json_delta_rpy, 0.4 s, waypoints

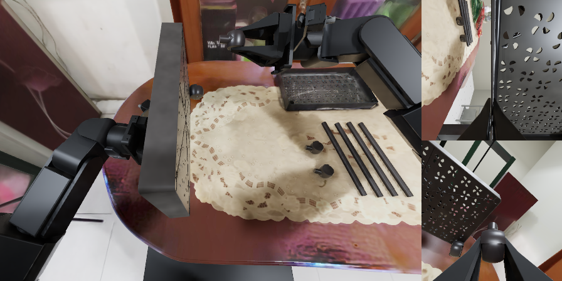R 546 -21 282, -2 100 5, 78 -1 62, 25. L 398 92 152, -12 -99 -2, 0 -2 100, 2. Base. Camera 220 25 487, 50 1 -87, 1 -100 -1

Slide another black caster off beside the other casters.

{"right": {"position": {"x": -47.7, "y": -76.0, "z": -75.7}, "rotation": {"roll": -16.9, "pitch": 13.5, "yaw": -13.4}, "grip": 0.00}, "left": {"position": {"x": 0.0, "y": 0.0, "z": -0.1}, "grip": 0.00}}
